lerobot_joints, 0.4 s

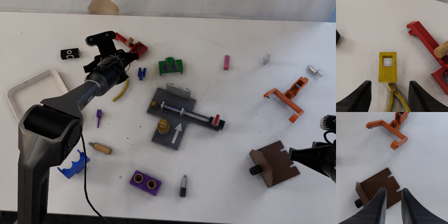R joints -10 49 -46 -1 55 0, 226 -316 246, 60 -8 -80, -11 -99 1, 16. L joints -21 130 -92 56 31 -84, 560 219 62, 65 26 -72, 37 -93 -1, 40. Camera -1 -14 873, 43 4 -90, 6 -100 -2
{"right_j1.pos": -10.4, "right_j2.pos": 49.2, "right_j3.pos": -45.6, "right_j4.pos": -0.6, "right_j5.pos": 54.8, "right_j6.pos": 0.0, "right_grip.pos": 16, "left_j1.pos": -20.6, "left_j2.pos": 130.1, "left_j3.pos": -92.2, "left_j4.pos": 56.3, "left_j5.pos": 31.3, "left_j6.pos": -84.0, "left_grip.pos": 41}

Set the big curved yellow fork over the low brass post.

{"right_j1.pos": -10.4, "right_j2.pos": 49.2, "right_j3.pos": -45.6, "right_j4.pos": -0.6, "right_j5.pos": 54.8, "right_j6.pos": 0.0, "right_grip.pos": 15, "left_j1.pos": -19.5, "left_j2.pos": 131.6, "left_j3.pos": -95.3, "left_j4.pos": 56.3, "left_j5.pos": 31.8, "left_j6.pos": -83.3, "left_grip.pos": 41}
